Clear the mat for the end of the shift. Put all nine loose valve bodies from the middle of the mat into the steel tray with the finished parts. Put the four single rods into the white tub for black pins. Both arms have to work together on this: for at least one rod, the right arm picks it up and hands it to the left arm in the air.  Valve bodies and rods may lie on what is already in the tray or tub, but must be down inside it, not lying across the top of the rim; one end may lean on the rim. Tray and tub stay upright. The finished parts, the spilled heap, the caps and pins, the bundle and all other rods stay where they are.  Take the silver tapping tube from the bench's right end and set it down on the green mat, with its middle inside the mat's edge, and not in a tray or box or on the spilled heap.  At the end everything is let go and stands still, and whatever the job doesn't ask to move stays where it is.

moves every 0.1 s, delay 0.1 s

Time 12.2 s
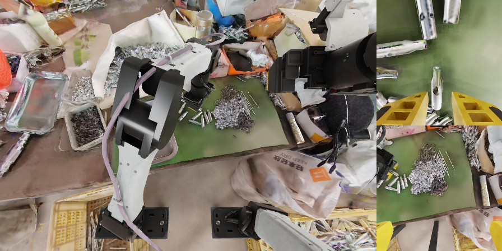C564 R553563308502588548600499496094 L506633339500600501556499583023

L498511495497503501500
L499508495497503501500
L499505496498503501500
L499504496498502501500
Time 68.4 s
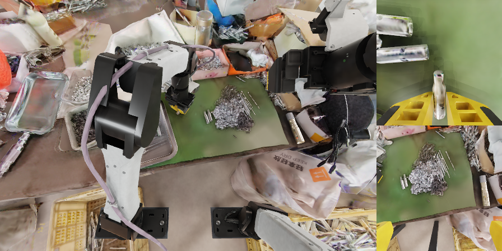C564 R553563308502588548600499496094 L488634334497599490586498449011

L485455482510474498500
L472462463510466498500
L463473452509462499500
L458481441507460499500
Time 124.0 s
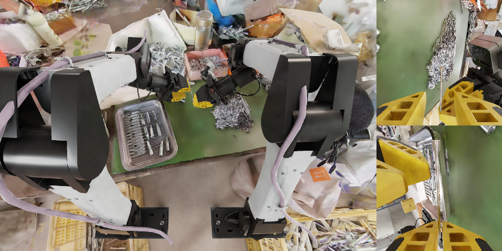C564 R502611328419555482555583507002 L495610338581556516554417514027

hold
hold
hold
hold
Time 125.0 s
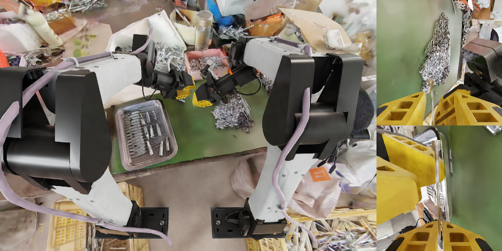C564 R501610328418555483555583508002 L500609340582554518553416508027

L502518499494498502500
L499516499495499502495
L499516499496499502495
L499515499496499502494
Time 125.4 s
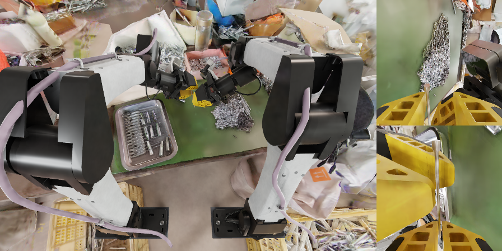C564 R501610328418555483555583508002 L502609340582555518554416510025

L500514499496500501494
L500513499497500501494
L500511499497500500494
L499507499498500500494
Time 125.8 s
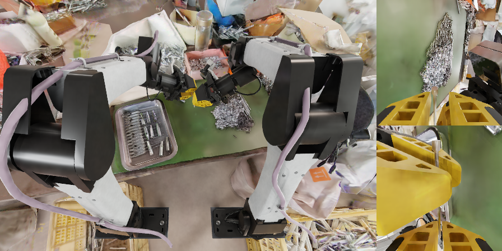C564 R501610328418555483555583508002 L502611340581556517555417511017

L499504499499500500495
L499502500500500500495
L499501500500500500495
L499500500500500500495
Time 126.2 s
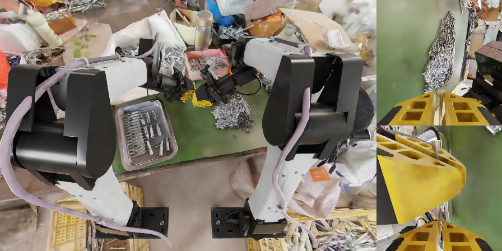C564 R501610328419555483555583508002 L502613340581556516555417512006

hold
hold
hold
R500500501501500501540
R500500501501500501540 L499501501500499500507
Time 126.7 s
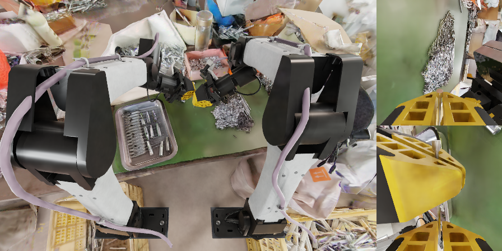C564 R501610328419556483555583508002 L502613340581556516555417512004

R511495503501500500524
R521491505501500500505
R539494512504502492500 L490495499
R556502522508504483500 L482491497
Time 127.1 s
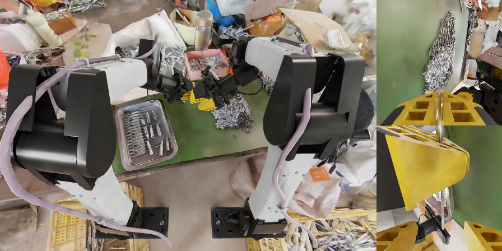C564 R504608326419555481555583506045 L502613340581556516555417513004

R571516524508506474500 L462490494
R580525523507507469500 L446487495504501501500
R586531522506508466500 L434487496507501505500
R590532523506509464500 L429487500510502509500
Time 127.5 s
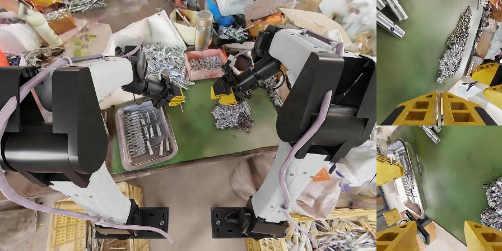C564 R524612332432573492573568507045 L488615334579559512555421525004

R584535519505509465500 L426492501509501517500
R578537516503509467500 L422499500506500524500
R560537507499507476500 L420505497502499528500
R545539497496505485500 L417507495498498531500
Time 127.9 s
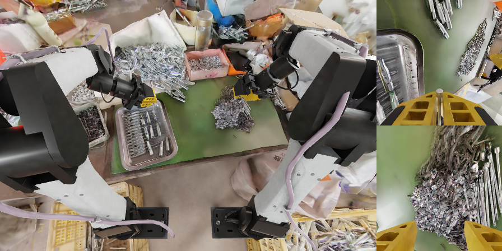C564 R547620340460591507591540507045 L465613332570570515565430529004

R528532493494504492500 L414509493496498532500
R517525493494502496500 L413509492494497532500
R510517495495501498500 L412509490492497532500
R508515497496501499500 L411508489491496532500
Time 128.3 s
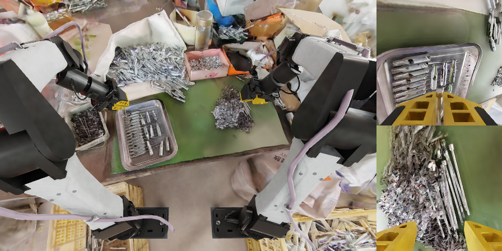C564 R554625340468595507595532503045 L439617329546588513580453538004

R508514497496501499500 L413507488491496532500
R507514498496501499500 L415505487490495532500
R507512498497501499500 L428507488491496528500
R505506500 L438510490492497525500
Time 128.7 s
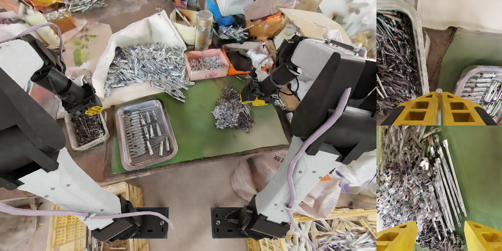C564 R555628339469595504595531502045 L415620325519598505586481547004

R503501501 L455519493495499517500
L467526496497500512500
L481527495497501506500
L491527492496501503500
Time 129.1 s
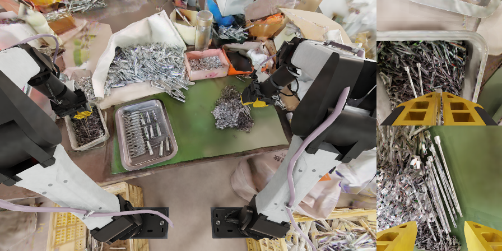C564 R556629339469595503595531501045 L403626324503600503587496550004

L494517494497501502500
L494507495
L494501497
L494500497
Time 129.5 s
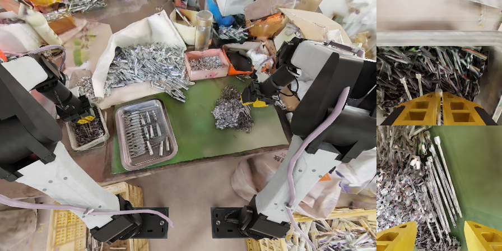C564 R556629339469595503595531501045 L402633323503600500587498550004

L494500497
L494500497
L495500498
L497500499
hold
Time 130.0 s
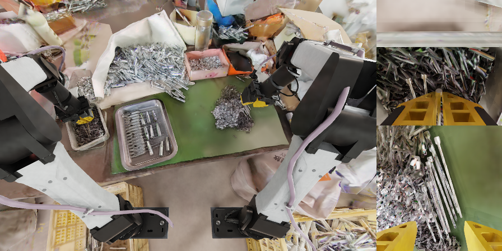C564 R556629339469595503595531501045 L401633322501600499587499549004

hold
hold
hold
R501502500500501501500 L500499500500500500514
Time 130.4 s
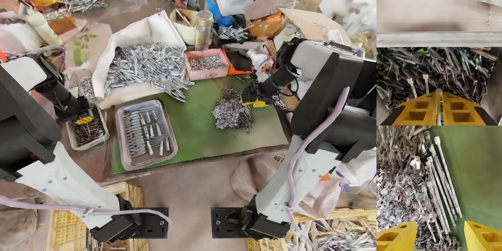C564 R556629339469595503595531501045 L401633322501600499587500549004

R502506500499501501500 L500499500500500500511
R501510498497501501500 L500491500500500500505
R500512497496501501500 L500483500
R499511497496501501500 L499467502
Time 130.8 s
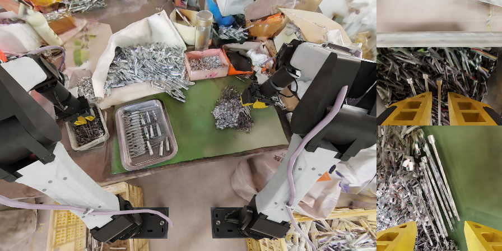C564 R557632339469595502595531500045 L401633322501600498587500549015

R499509497497501501500 L496452506503500502500
R500506498 L494450509505500503500
R500504498 L494453509506500503500
R500503499 L496464506505500503500
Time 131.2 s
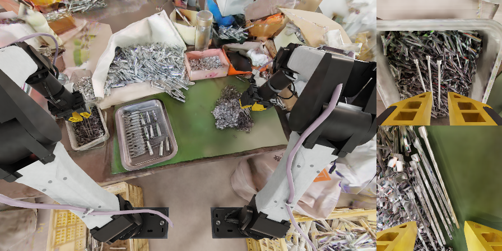C564 R556634338468595499595532499045 L401625321503600495587499549015

R500503499 L496472506506500504500
R500503499 L498478505505500503500
R500503499 L498478504505500503500
R499504498498501500495 L498478504505500503500
R498504498498500500495 L498478504505500503500
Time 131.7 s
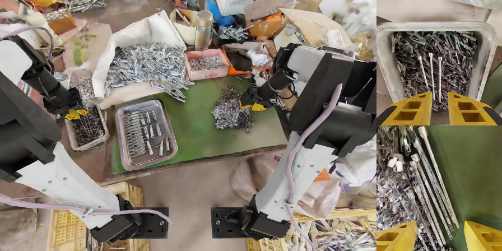C564 R556635338468595499595532499044 L401622322503600495587500549015

R498504498498500500494 L498480505505500503500
R497504498498500500494 L498486504503500502500
R497505498498500500494 L500495501
R496505497497500501494
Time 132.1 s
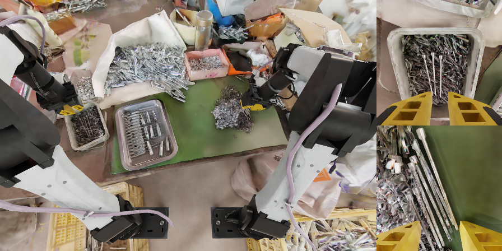C564 R557635338468595499595532499035 L400616323500600500587500549015

R496505497497500501494 L501503499
R495505497497500501494 L501503499
R495505496497500501494 L501503499
R495504496497500501494 L501503499
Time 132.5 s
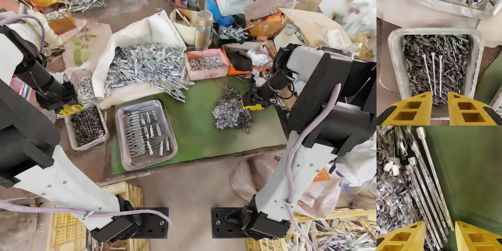C564 R557635339468595499595532499026 L400616323500600500587500549015

R495504496498500501494 L501503499
R495503496498500501495 L501503499
R495503496 L501503499
R496503496 L501503499
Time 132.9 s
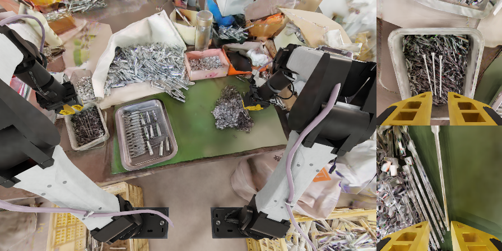C564 R557635338468595499595532499019 L400616323500600500587500549015

R497503496 L501503499
R497503496 L501503499
R497503496 L501503499
R497503496 L501503499
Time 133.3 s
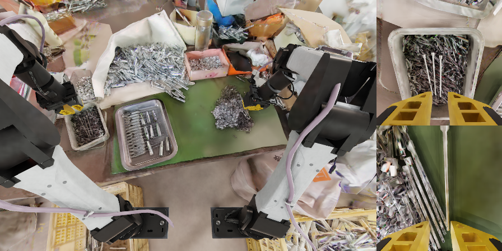C564 R557635338468595499595532498019 L400616323500600500587500549015

R497503497 L501503499
R498502497 L501502499
R498503496 L501502499
R498503497 L501502499
R498503497 L501502499
R498502497 L501502500
R498503497
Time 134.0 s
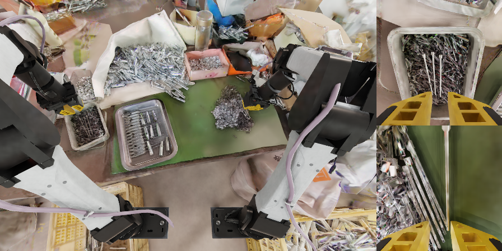C564 R557636338468595499595532498019 L400616323500600500587500549015

R498503497
R498498498500499500509
R498494499501499500509
R500488501503499499505
R502482502505499497500
R505482511505499493494
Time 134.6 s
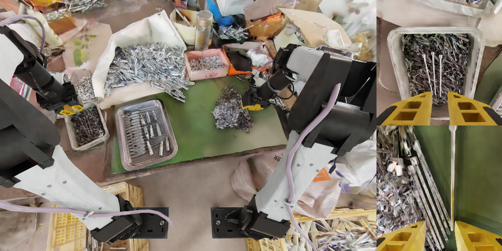C564 R556635338466594499594534498027 L400616323500600500587500549015

R508481520505499489494
R513478538506499480500
R516477555507499473500
R513484550506500473500
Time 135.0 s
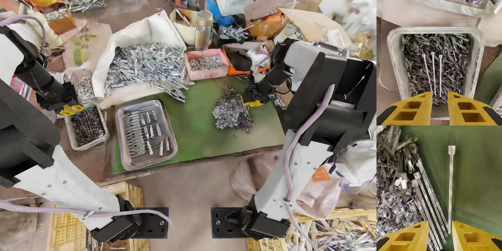C564 R557633344476597500597524500021 L400616323500600500587500549015

R510490537504501476500
R511490521503502483500
R512487514504502489500
R512483511505502492500
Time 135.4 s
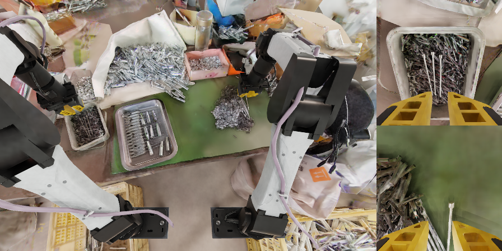C564 R556635353494600500600506502021 L400617323500600500587500549015

R510482512505501494500
R509482512505501495500
R508483512506501496500
R506487508505500497500
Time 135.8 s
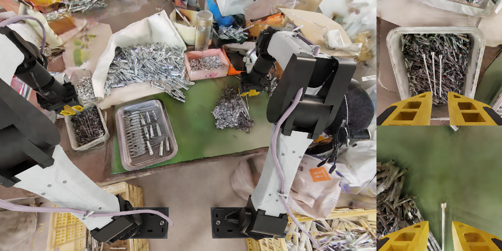C564 R557634354497600501600503501021 L400617323500600499587500549015

R503490503502500498500
R502490503
R502491504
R501494502
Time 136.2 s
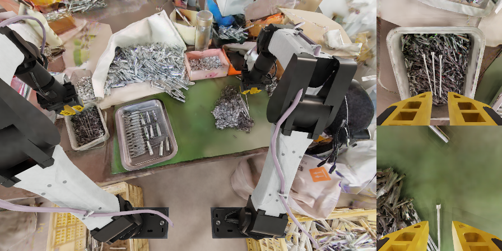C564 R559632356499600503600501500021 L400617323500600499587500549015

R500495501
R500496500
R500496500
R500496500
R500497500
R500496501
R499497500
R499497501
R500497500
R500497500
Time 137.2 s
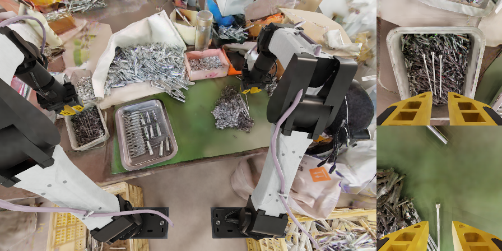C564 R559632356500600503600500500021 L400617323500600499587500549015

hold
hold
hold
hold
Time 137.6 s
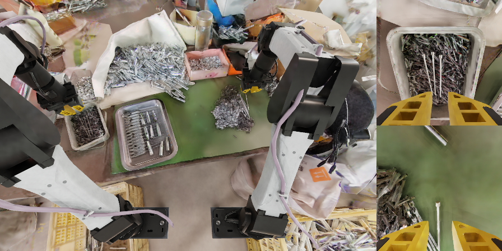C564 R559631356500600504600500500021 L400617323500600499587500549015

R499505499
R498509499498500501500
R498514496497500501500
R498518495496500501500
R498522494494500501500
R498526493493500501500
R498527493493500501500
R498528493493500502500
R498528493493500502500
R498528493493500501500
R498527493493500501500
R498527493493500501500
R498523494494500501495
R498514496497500501495
R499505498499500501494
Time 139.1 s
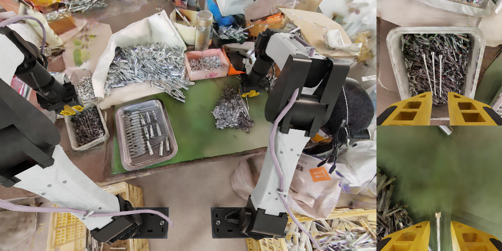C564 R559636355499600499600501500018 L400617323500600499587500549015

R499504498499500500494
R499503498499500500494
R499503497499500500495
R499503498499500500495
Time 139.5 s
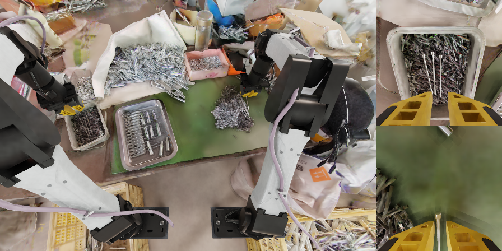C564 R559636355499600499600501500008 L400617323500600499587500549015

R499503497499500500495
R499503497
R499503497
R499503497
R499503497
R499497499500500500507 L509499500500500500513
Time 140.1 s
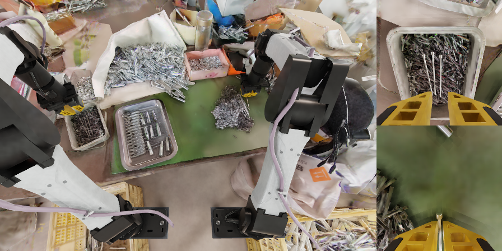C564 R559637355499600499600501500003 L400617323500600499587500549015

R499490500502500500500 L519498500500500500513
R500481502504500500500 L541495500501500498507
R500472504506500499500 L560489501503501497500
R501464505508500499500 L573480504508502490500
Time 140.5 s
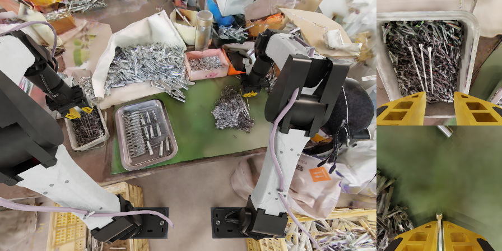C564 R559637355499600499600501500004 L405619322503600495588500548027

R501457507511500498500 L578475507513502484500
R494445507510500500500 L581477507515503475500
R488436505509499502500 L585480506515505470500
R468440503507497513500 L588481507516506467500
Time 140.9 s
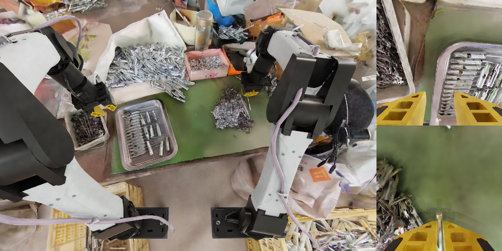C564 R558633353499600498600501500004 L431615322518598501589483542027

R450445504508496524500 L591479506516507465500
R429450499507495535500 L593476505516507463500
R416453496506494541500 L593474504515508462500
R407453492505493545500 L593473502514508462500
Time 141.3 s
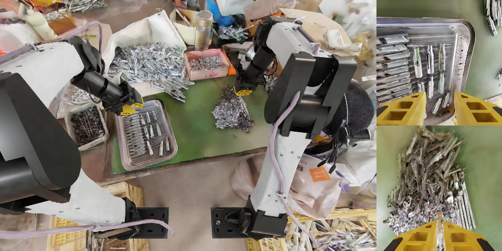C564 R544626349477597493597524502004 L456614324547587511582452530027

R404454486503492547500 L592472500513508462500
R406455484501492547500 L587474497509506467500
R409455484501493548500 L582477495505504472500
R426457490503495539500 L563484493501502481500
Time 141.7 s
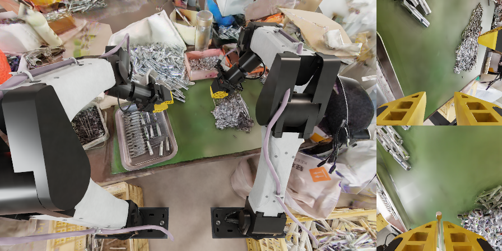C564 R517621343439578484578562504004 L484612328572567518566426512027

R442461493504497531500 L546490491496500487500
R466466500506499520500 L524491492496498492500
R482471503507500513500 L513490493497498494500
R492474506508501509500 L506490494498499495500
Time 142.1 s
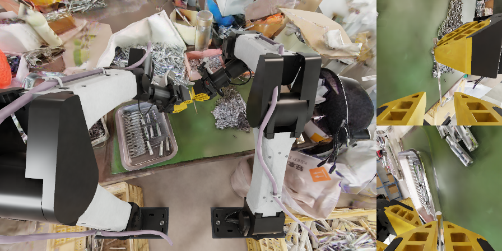C564 R500617338422559478560580503004 L497612328579560517558420513027

R495476506508500506500 L506488495501501496500
R496476506508500505500 L506488495502502496500
R497477506508500505500 L506488495502502496500
R497478506508500504500 L505489495502502496500
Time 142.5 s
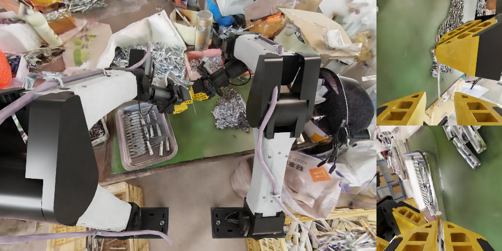C564 R499616338420556479557582503004 L497612327579559517557419515027

R498481505507500503500 L503491497502501497500
R499486504505500501500 L502496498
R500494504503500500500
R501499503
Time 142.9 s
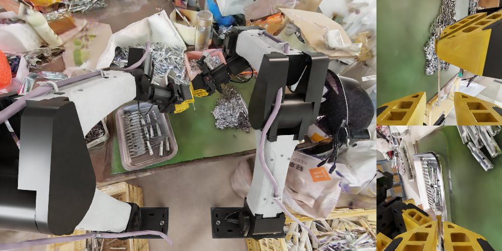C564 R499611339418555482554584507004 L498609326581556517555417513027

R501500502
hold
hold
R501502500
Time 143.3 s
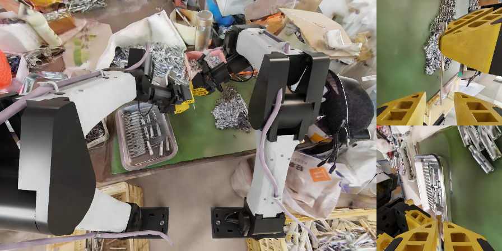C564 R499610340418555483554584509004 L498609326581556517555417513027

R501502500
R501502500
R500502500
R500502500
R501502500
R501502500
R501502500
R500502499
R500502499
R500502499
R500502499 L506503502
L512507503
L516511503
L516516502497499501500
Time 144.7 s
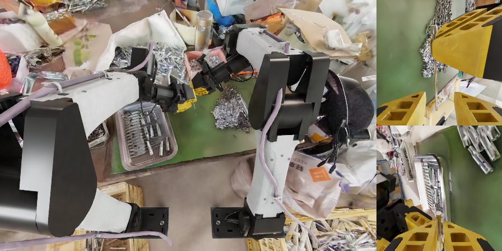C564 R499610340418555483555583509004 L501609327582555518554416509027

L509516501495499502500
L503516500494498502500
L500514501495498501495
L499512501495499501495
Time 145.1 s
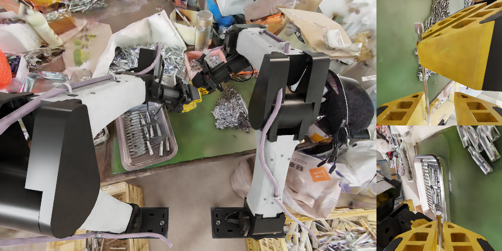C564 R499610340419556483555583509004 L504610328582555518554416509027

L499512500496499501494
L499511500496500501494
L499509500497500501494
L499505500498500501494
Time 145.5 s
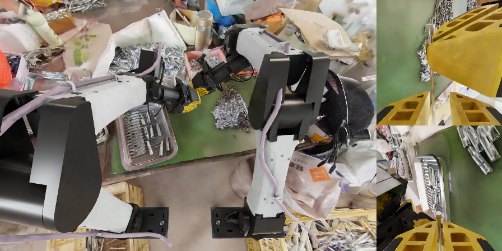C564 R499610340419556483555583509004 L504612328581555517554417512018

L499501501500500501494
L500499502501500500495
L500499502501500500495
L500499502501500500495
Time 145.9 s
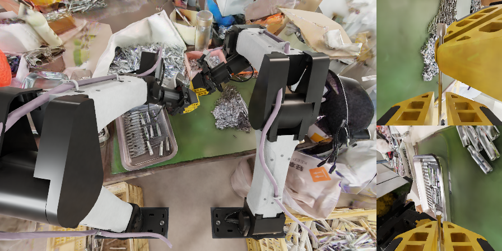C564 R499610340419555483555583509004 L504613327581556517555417513010

L500499502501500500495
hold
L500499502
hold
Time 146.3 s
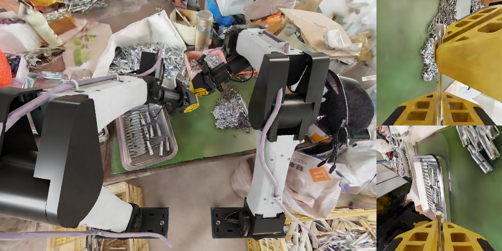C564 R499611340419555483555583508004 L504613327581556517555417513002

hold
L500499501500500500507
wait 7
R500500500500500500514
R500499500500500501511
R509495501500500501506
R517491502
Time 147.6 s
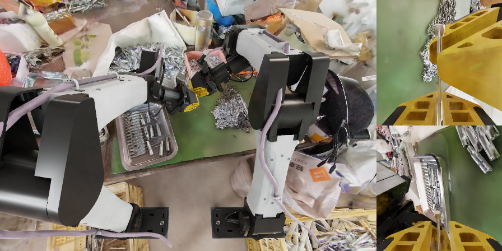C564 R499611340419555483555583508015 L504613328581556517555417513002

R533490502503500498500 L490496497
R549492505506501496500 L480491495
R564502499507501488500 L458490494502500501500
R571509494509501481500 L441488495506501501500
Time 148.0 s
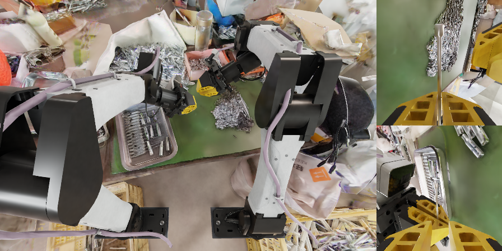C564 R508608338419556482556583505015 L500614325580559514556419519002

R576511486509500474526 L429490495507501507500
R579509480509500469526 L425493495508501512500
R583510479509501467512 L422499496506501521500
R585512477507502466500 L418507494503500527500
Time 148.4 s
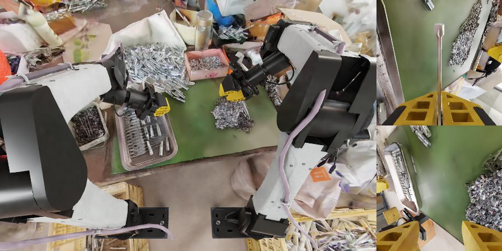C564 R531611334433573490573568508040 L477612322574565515560425528002

R586514476505502465500 L415513493499499531500
R586514476504502465500 L412517490494498533500
R586513475503502465500 L410518487491497534500
R587512474503502465500 L409517485490496534500
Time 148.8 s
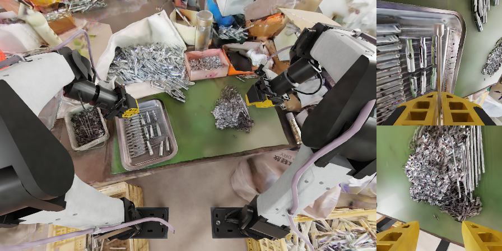C564 R555615328459591500591540509040 L450614321552584515577446535002

R587511473502502466500 L410516484488495534500
R586509472501502467500 L411515482487495533500
R577512472500502474500 L423516483487495530500
R568516472498501480500 L434517483488496527500
